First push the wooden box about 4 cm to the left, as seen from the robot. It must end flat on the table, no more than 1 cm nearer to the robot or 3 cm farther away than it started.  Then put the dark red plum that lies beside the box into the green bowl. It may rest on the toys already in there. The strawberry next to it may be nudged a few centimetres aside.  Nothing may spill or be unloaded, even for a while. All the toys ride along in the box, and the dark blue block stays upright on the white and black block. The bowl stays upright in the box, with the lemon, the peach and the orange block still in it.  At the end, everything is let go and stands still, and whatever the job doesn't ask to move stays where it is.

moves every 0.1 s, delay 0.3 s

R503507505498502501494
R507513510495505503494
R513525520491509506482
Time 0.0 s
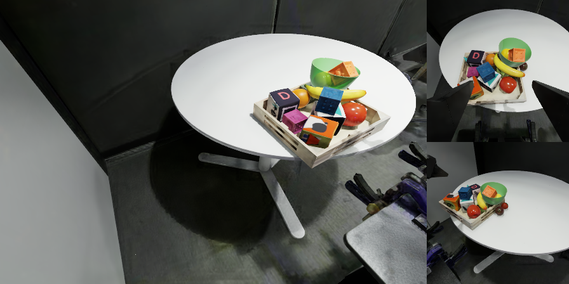C546 R600555356466563570591502542085

R517534526487512509488
R521542532485514511475
R523545534484515512488
R523546535484516513472
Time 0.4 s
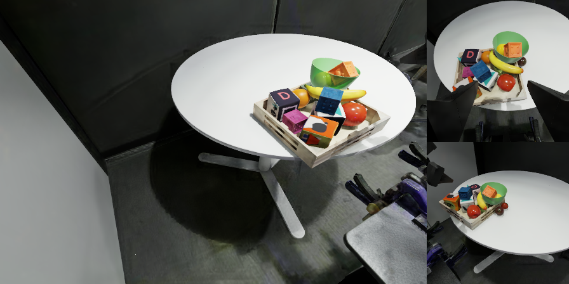C546 R605564363469569566594513531057

R523546535484515513490
R521545534485514514476
R519546532485514514492
R513545527487511513486
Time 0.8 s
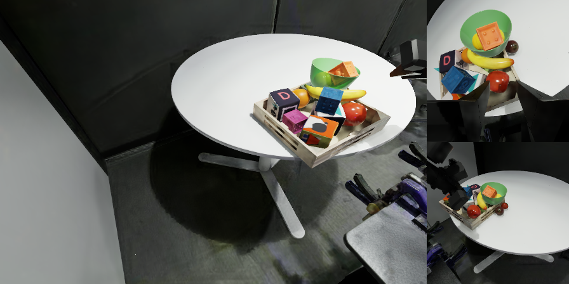C546 R615583377470578555594533504020

R509546523487510512500
R502543516489507510500
R498542511490506509500
R495532507493503507496
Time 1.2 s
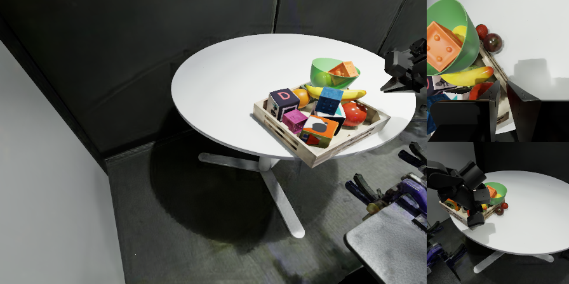C546 R621602387464582545586548481000

R496523505495502505500
R497510503498501503500
R499503501
hold
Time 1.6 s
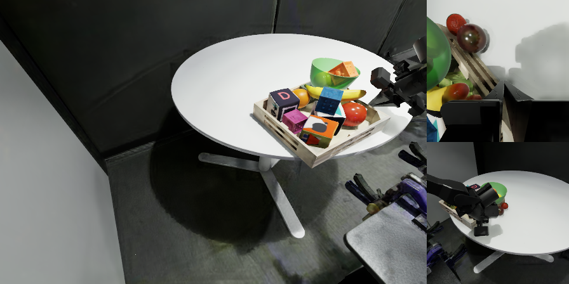C546 R620616390458583538579554470000

hold
R496500498
R491499496
R489499495
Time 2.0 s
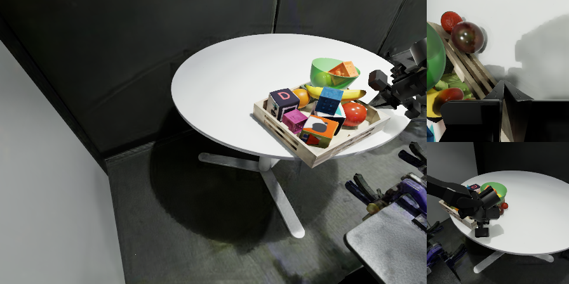C546 R620617390458582538579554470000

R489498495
R489499495
R487499495
R487499495
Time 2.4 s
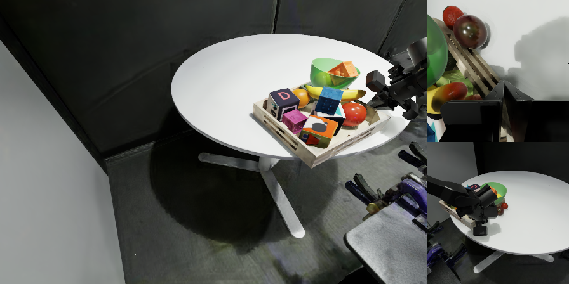C546 R616616389458583538579554470000

R488500494
R488500494
R488500494
R487500493
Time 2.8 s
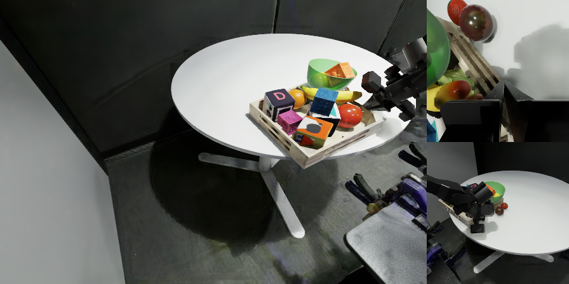C546 R611616387458582538579554470000

R487500494
R492500496
R497500498
hold
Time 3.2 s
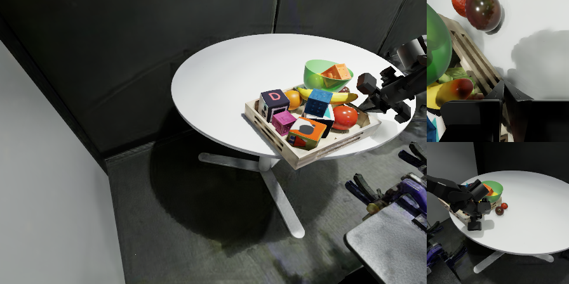C546 R607616385458582538579554470000

hold
R506498503498504501514
R512495506497507502506
R516490513493514505514
R515487519490519508505
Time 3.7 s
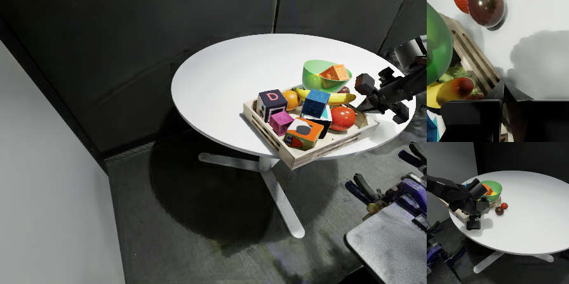C546 R607615384458583538578554469001

R512486522487523511530
R509486524485524512518
R506486525485524512528
R505487525484524512515
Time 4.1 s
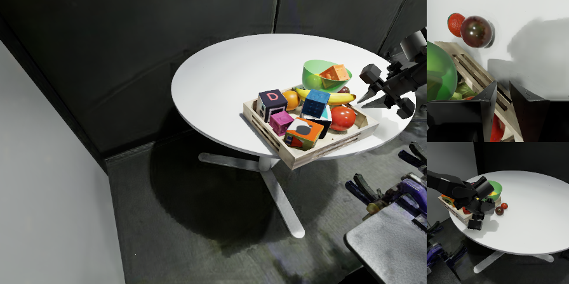C546 R613611391460584537562555444025

R503489525484524512520
R503490524484524511509
R501493522485522510512
R500494520486519509500
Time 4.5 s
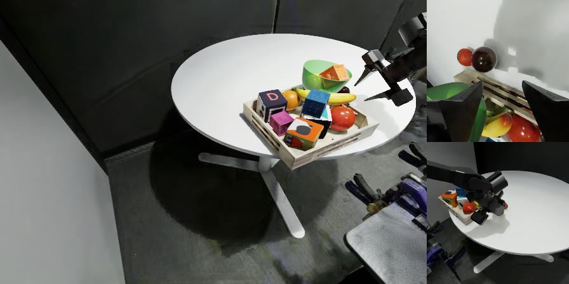C546 R615606402458585531525544414061

R499495515490514507505
R500496510494510504500
R501499505497505502500
R500500502
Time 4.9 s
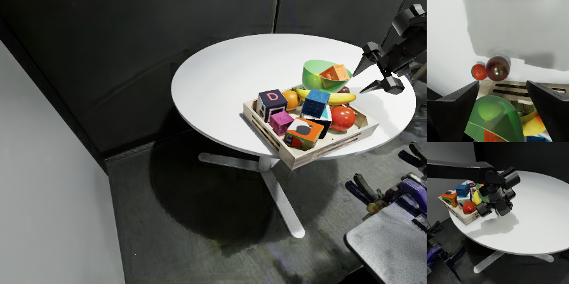C546 R614604409456586527500530405068

hold
hold
hold
R499507503
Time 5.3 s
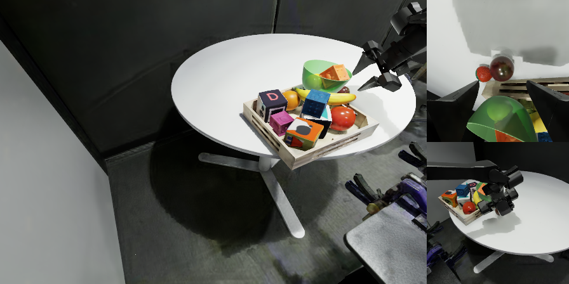C546 R614604410456586527496528404068

R496512506
R492519507
R491521507
R491519506
R493517505
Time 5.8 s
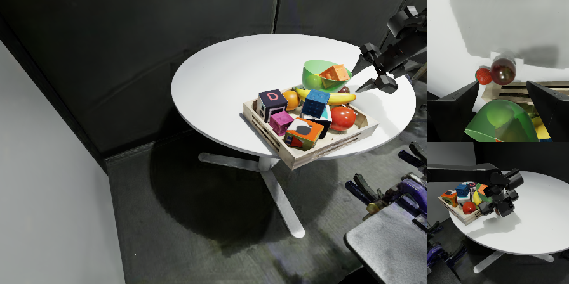C546 R613608412456586527496528404068

R494514505
R494512504
R496506502501501499495
R499502501501501500495
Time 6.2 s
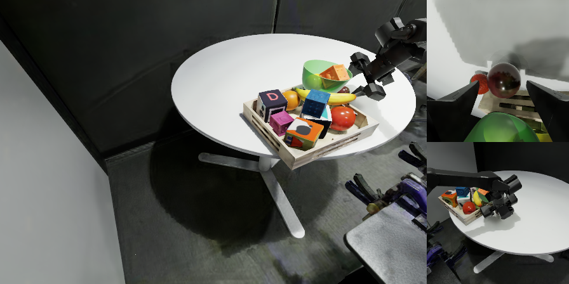C546 R610616414456586527496528404068

R500500500500500500495
R501499500500500500492
R500499500500500500492
R500500500500500500492
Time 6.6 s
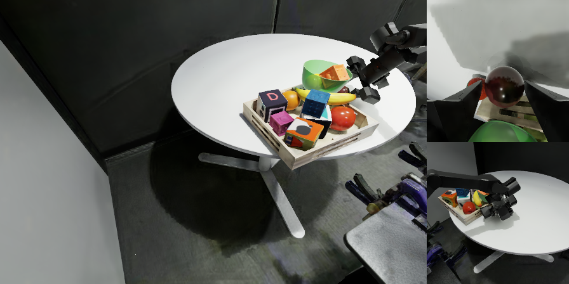C546 R609617414456586528495529404062

R500500501500500500492
R500500500500500500495
R500500500500500500492
R500500500500500500495
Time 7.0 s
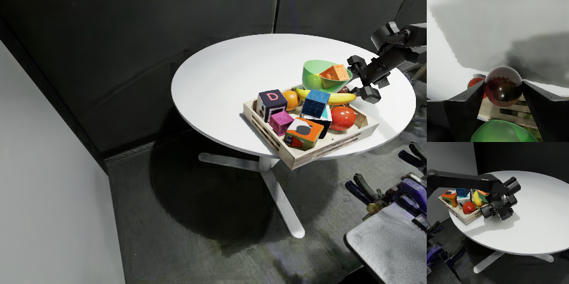C546 R609617414456586528495529404051

R500500500500500500495
R500499500500500500506
hold
hold
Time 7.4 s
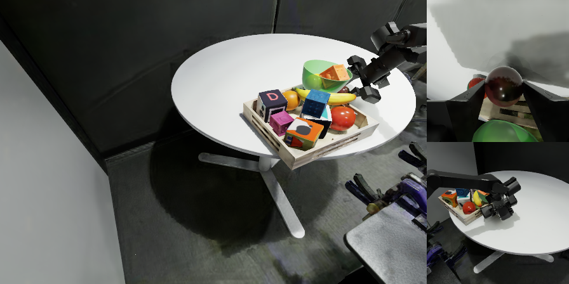C546 R609617414456586528495529404049

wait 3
R504493501503497498500
R507486502506494497500
R512474504512488494500
R516466506516484492500
R514461507519481489500
R510460507521480488500
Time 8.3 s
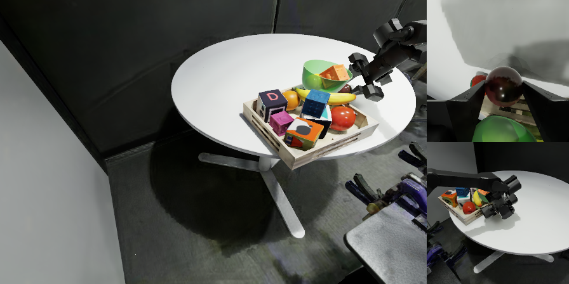C546 R611613415457585531504536407049

R503462506521479487500
R499465506521479487500
R495467507521480487500
R493467507521480486500
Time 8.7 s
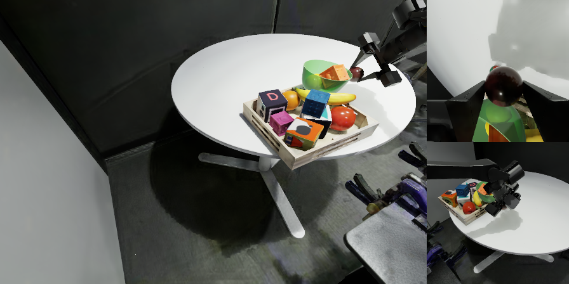C546 R616597418459581542536557426049

R489471505520480486500
R486472504520479486500
R480476502519478485500
R477481501518478484500
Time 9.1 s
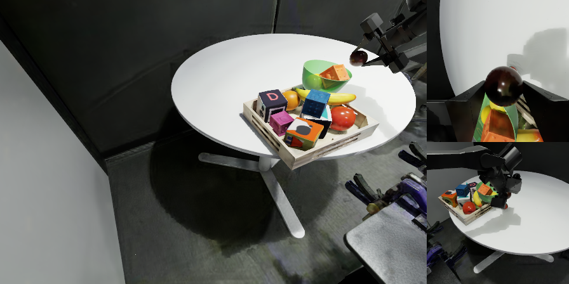C546 R612583421460574554567564463049

R468486497516477485500
R463491494515477485500
R459499490511477486500
R458504488509478487500
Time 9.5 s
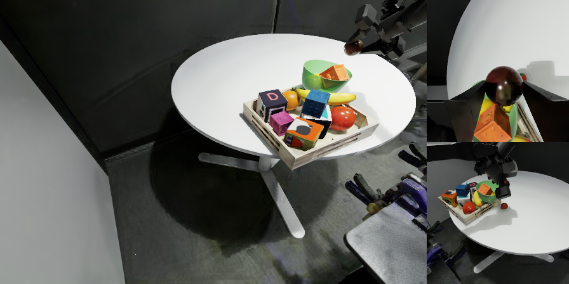C546 R604577422456569558583555497049

R468505491506484490500
R478506494504489493500
R490502497502495497500
R496501499
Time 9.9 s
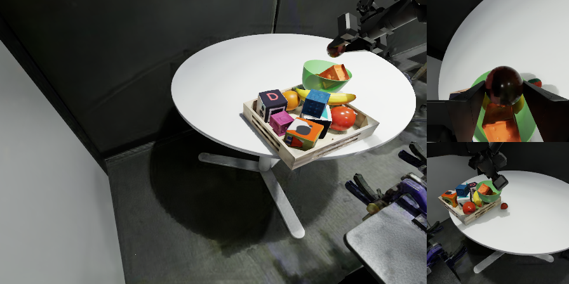C546 R587578417451570553587538530049

hold
hold
hold
R499507501499500500500
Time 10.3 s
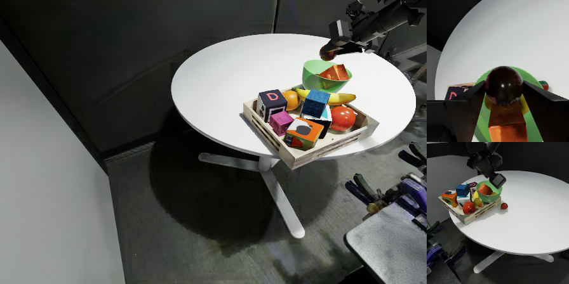C546 R585579417451570552587535534049

R498514503498500500500
R499522504497500499500
R498525504496500499500
R498521503496500499500
R499517503497500499500
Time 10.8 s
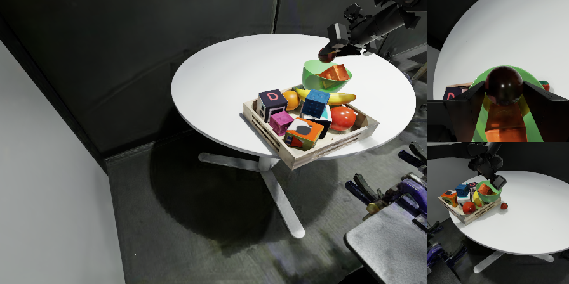C546 R585583417451572550587536533049

R499513502
R499511502498500500500
R500506501
R500502500
